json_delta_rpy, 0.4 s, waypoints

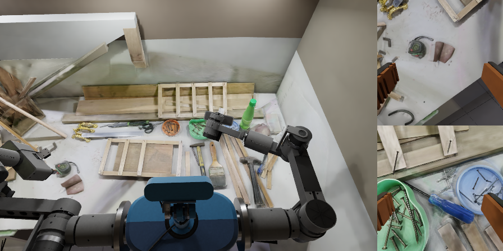R 568 -200 93, 53 -19 -82, -32 -95 1, 68. L 223 485 335, 31 -1 -95, -66 -72 -21, 68. Camera -132 -19 1100, 55 -1 -83, -3 -100 -1

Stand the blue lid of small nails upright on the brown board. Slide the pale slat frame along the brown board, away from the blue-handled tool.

{"right": {"position": {"x": 19.5, "y": -37.6, "z": -57.4}, "rotation": {"roll": -2.4, "pitch": -7.0, "yaw": 0.4}}}
